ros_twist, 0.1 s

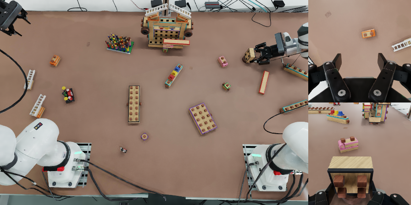R 606 -532 33, 1 86 -50, 100 -1 -1, 64. L 582 707 308, 14 -8 -99, -85 50 -16, 70. Camera -49 58 1044, 33 1 -95, 1 -100 -1

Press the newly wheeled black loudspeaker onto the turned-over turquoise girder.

right_twist: {linear: {x: 0.009, y: -0.001, z: 0.033}, angular: {x: 0.00, y: 0.00, z: 0.00}}
right_gripper: {position: 0.024}
left_twist: {linear: {x: 0.000, y: 0.000, z: 0.000}, angular: {x: 0.00, y: 0.00, z: 0.00}}
left_gripper: {position: 0.070}
